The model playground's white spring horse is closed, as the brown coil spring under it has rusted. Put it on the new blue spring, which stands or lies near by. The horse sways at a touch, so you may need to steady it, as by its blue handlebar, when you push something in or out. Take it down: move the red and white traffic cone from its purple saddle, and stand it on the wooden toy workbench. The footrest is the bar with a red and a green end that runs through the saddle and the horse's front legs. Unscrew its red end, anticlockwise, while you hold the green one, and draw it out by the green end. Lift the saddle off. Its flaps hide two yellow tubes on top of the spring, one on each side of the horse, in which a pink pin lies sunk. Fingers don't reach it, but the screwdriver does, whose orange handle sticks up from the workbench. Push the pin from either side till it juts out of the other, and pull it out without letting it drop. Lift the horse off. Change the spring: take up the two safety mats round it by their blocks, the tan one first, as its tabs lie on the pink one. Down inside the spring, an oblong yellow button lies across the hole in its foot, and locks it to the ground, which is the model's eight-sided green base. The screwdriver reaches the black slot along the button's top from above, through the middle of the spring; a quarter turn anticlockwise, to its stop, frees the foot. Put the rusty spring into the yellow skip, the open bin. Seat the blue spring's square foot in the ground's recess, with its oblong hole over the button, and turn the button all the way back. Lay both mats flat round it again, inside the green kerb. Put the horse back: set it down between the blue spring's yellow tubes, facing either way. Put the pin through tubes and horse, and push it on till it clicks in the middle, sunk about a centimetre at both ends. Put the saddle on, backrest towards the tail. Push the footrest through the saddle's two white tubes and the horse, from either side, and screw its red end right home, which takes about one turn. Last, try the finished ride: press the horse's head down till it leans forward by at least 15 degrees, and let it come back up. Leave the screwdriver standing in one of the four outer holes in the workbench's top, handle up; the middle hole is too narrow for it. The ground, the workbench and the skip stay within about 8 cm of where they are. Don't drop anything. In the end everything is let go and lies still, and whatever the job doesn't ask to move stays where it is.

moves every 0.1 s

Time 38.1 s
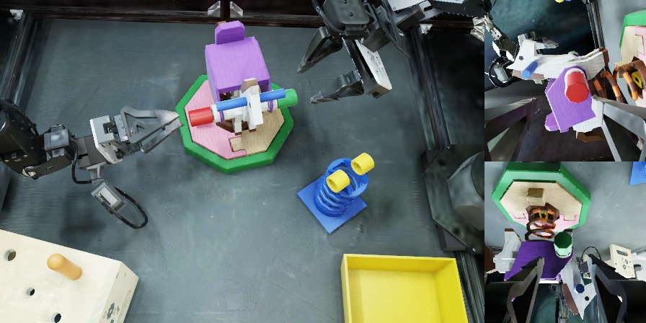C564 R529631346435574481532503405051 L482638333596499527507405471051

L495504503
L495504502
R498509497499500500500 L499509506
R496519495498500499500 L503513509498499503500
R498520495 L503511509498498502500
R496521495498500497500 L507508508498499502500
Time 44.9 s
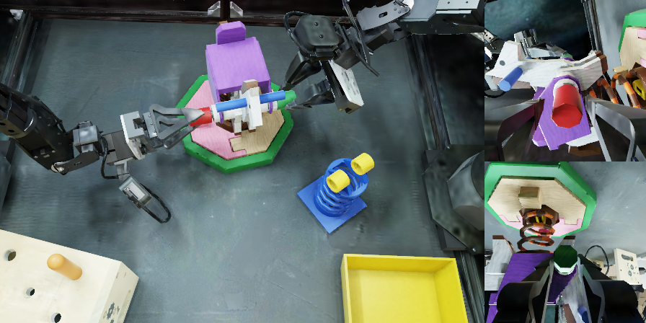C564 R521640345435573481532504405026 L491640337596500528508404472033

L500502500501500500461
L500503500500500501473
L499503499500500501473
L500503500500500501473
L500502500480500495490
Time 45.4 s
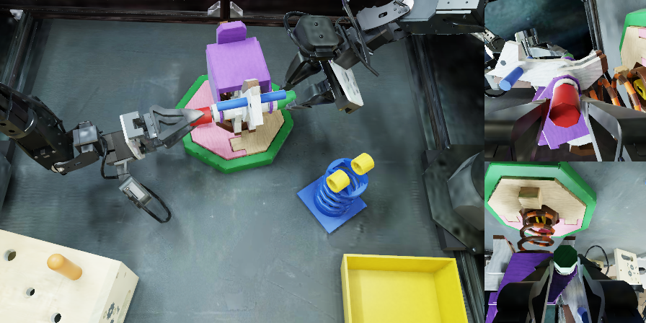C564 R521640345435574481532504405026 L491640337596500528507403476027

L499502500459500489490
L499501500447501485490
L499502499445501485490
L499501499445501485490
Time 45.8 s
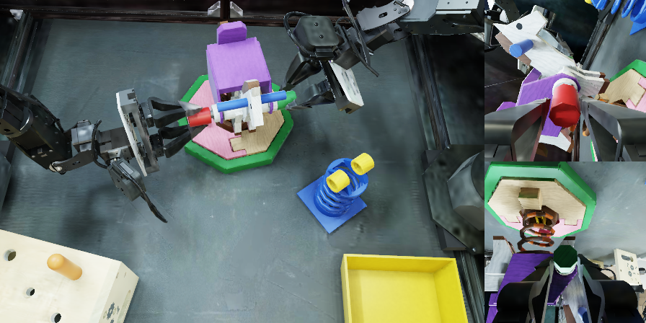C564 R521640345435574481532504405026 L491640336597501526490409540027

L498501499446501485490
L498501500446501485490
L499500500445501485490
L499501500445501485490
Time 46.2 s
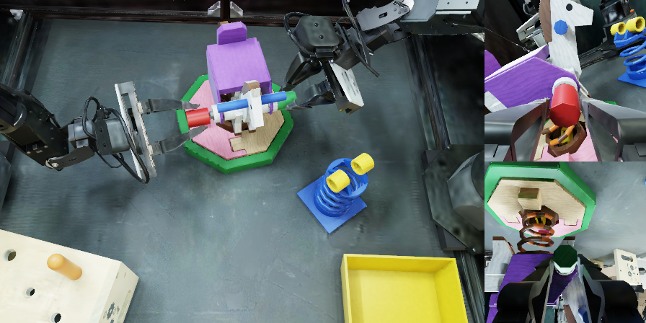C564 R521640345435574481532503405026 L490639335597500524479453586027

L499501500446501485490
L499501500447501485490
L499501499447501485490
L498501500446501485490
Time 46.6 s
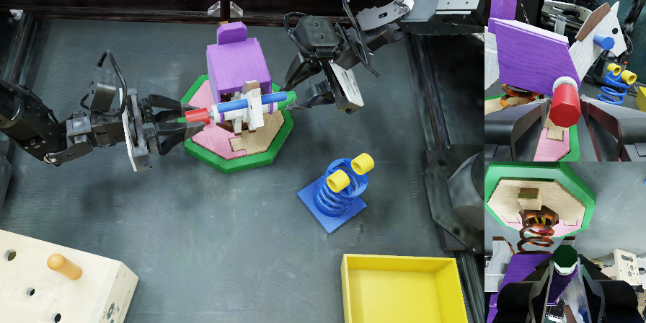C564 R521640345435574481532503405026 L490638335597498522479525594027

L498501500446501485490
L498500500447501484490
L499501500447501485490
L499502500447501485490
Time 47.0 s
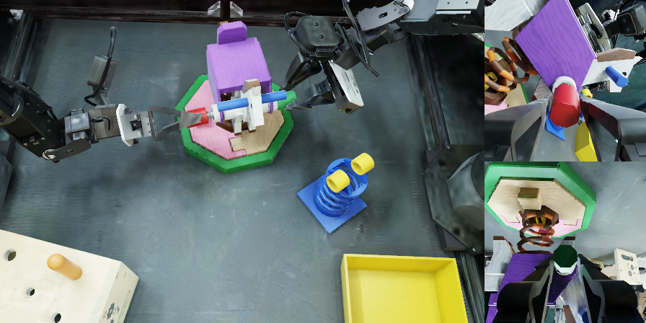C564 R521640345435573481531503405026 L489637336597495523494589544027

L499503500447501485490
L499503500448501485490
L498504500448501485490
L498503500448501485490
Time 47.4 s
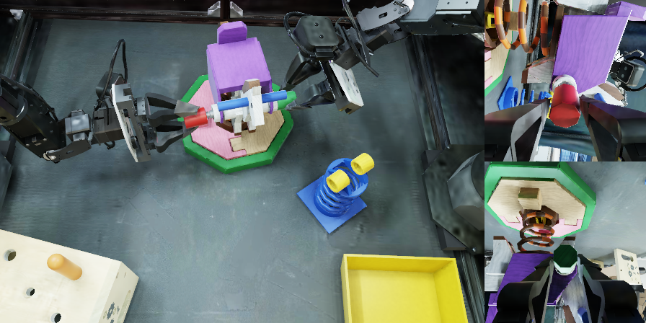C564 R521640345435573481531503405026 L489637337597494525513596475027

L498503501447501485490
L499503501468501491490
L499504501488500497490
L500504500
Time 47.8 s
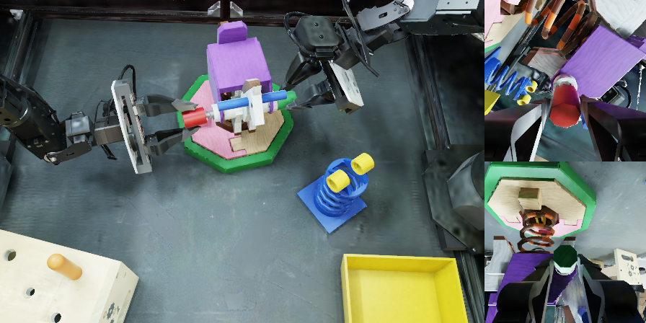C564 R521640345435574481531503405026 L488637337596493526521578441027

L499504501
L500503500
L500503500
L500503500
L500503501
L499503501
L500503501
L500503500501500501523
L500503500501500501523
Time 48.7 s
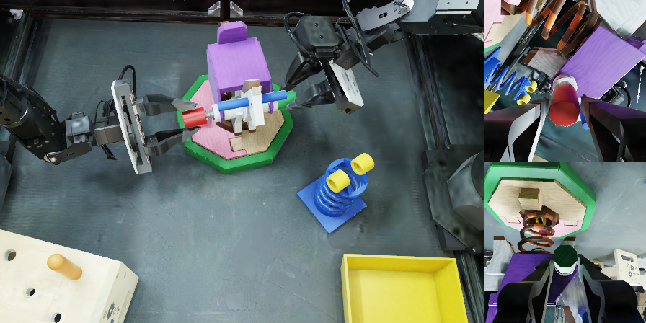C564 R521640345435574481532504405026 L488637337596493526521578441029

L500503500501500501520
L500503500
L500503500
L499503500
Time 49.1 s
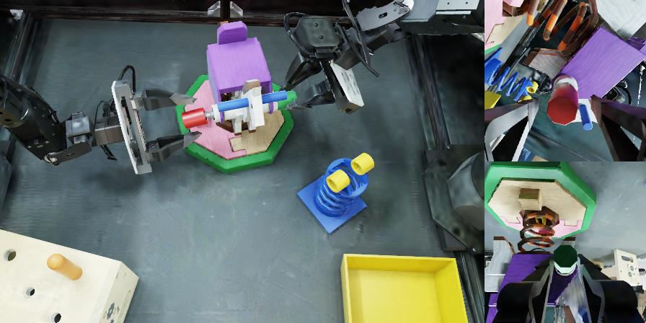C564 R521640345435574481532504405026 L488638337596494526521578441049

hold
L500501500521500506500
L500501500541499512500
L500500500553499515500
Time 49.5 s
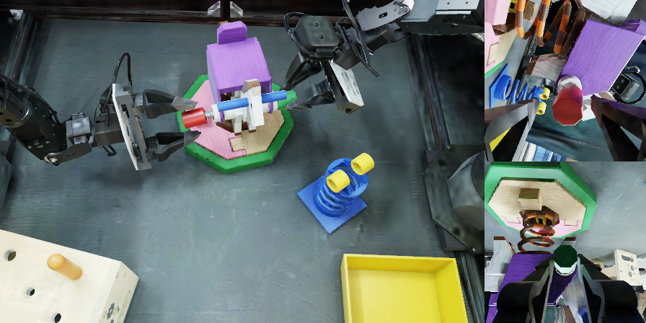C564 R521640345435574481532504405026 L488639337597494525513595471049

L500497501555499515500
L500497502555499516500
L499497501555499516500
L500497500554499516500
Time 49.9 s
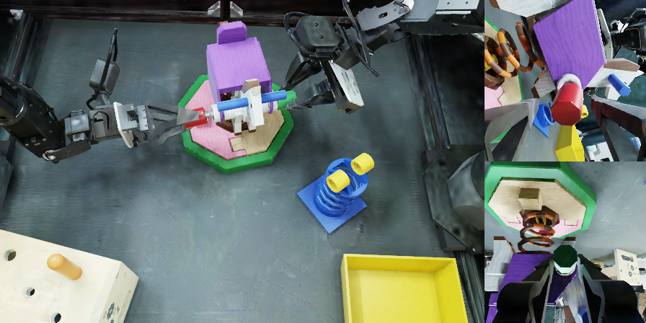C564 R521640345435574481531504405026 L489638336597495523497594533049

L499497500555500516500
L500498498555500516500
L500497498555500515500
L501497496554500515500
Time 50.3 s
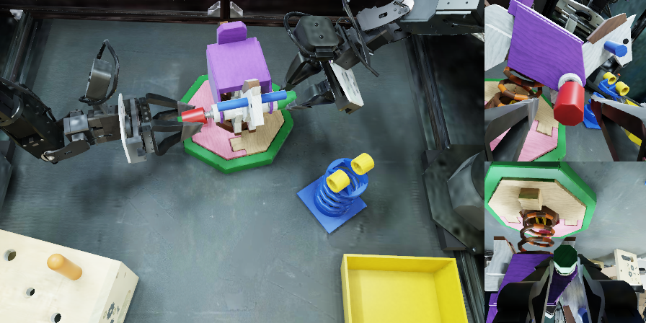C564 R521640345435574481531504405026 L489639336597498523480539590049

L501497497554500515500
L500497497554500516500
L500497498554500516500
L501497498554500515500
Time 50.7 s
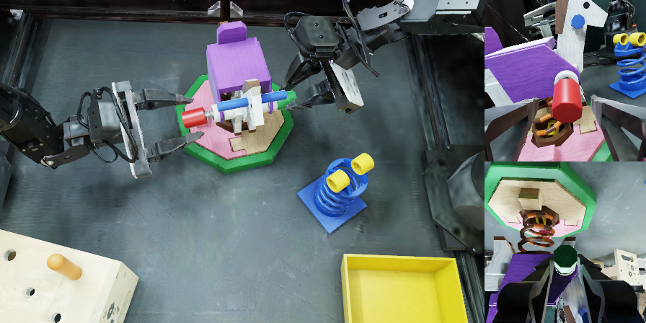C564 R521640345435574481531504405026 L489640335597501524478466591049

L501497497554500515500
L501499498554499515500
L501500497554499515500
L502499498553500515500
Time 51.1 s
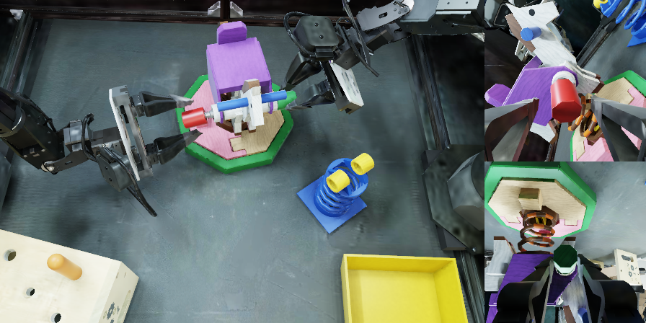C564 R521640345435574481531504405026 L488641336596502526490411544049

L502499498553500515500
L502499499553500515500
L503499499553500515500
L503498499532500508500
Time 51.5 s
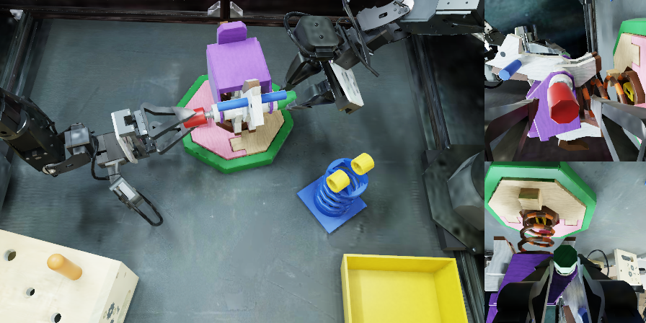C564 R521640345435574481531504405026 L488642336596502528508403478049

L503498500512500502500
L503497500
L503498500
L503497500
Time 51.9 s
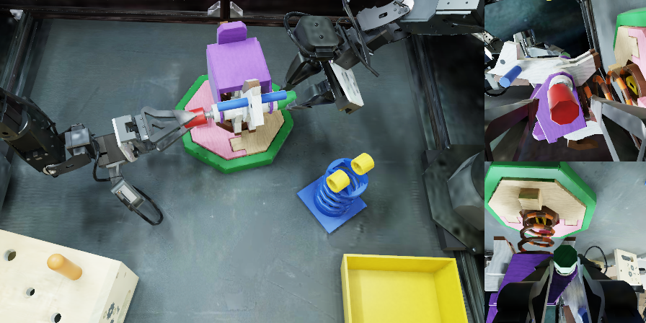C564 R521640345435574481531504405026 L488642336596501528510405471049

L503497501
L503497500
L503498500
L503497500
L503497500
L503498501
L503498500
L503498500
L503498500
L503497500499500498460
L503498500499500499460
L502497500499500499464
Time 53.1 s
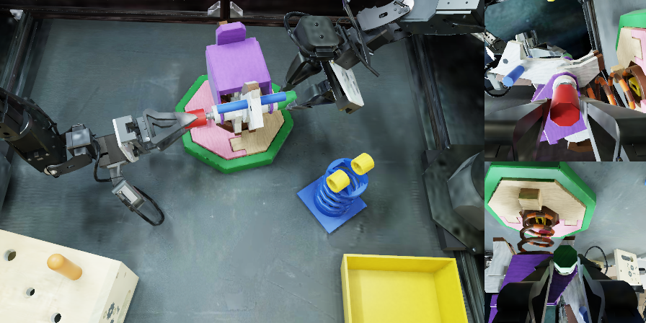C564 R521640345435574481531503405026 L488641336596500528509405471026

L501500501499500500475
L501500501499500500475
L501500501499500500475
L501499502478500494490
L500499501458500488490
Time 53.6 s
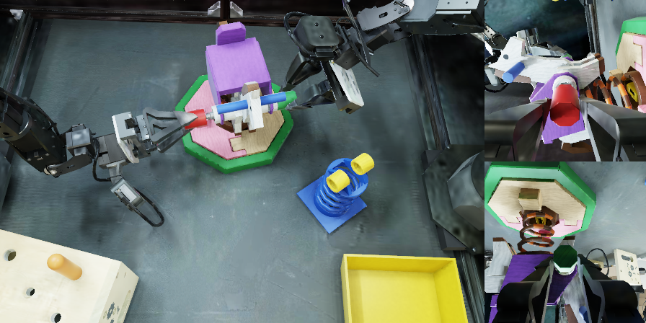C564 R521640345435574481532503405026 L488641336596501527505401486026

L500498501446500484490
L499499501444500484490
L499499501443500484490
L498500501443501484490
